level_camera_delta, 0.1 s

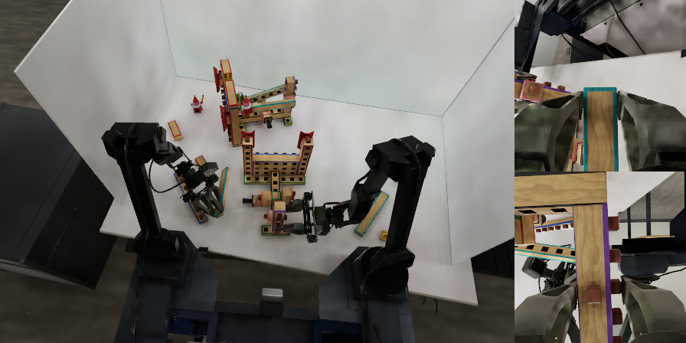R 76 867 336, -97 26 0, -1 -4 -100, 43. L -117 881 367, 60 48 -64, -68 73 -9, 31. Camera 996, 1 87 50, 100 -1 0

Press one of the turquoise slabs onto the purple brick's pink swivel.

R502503496497501499457 L517496495499502487469
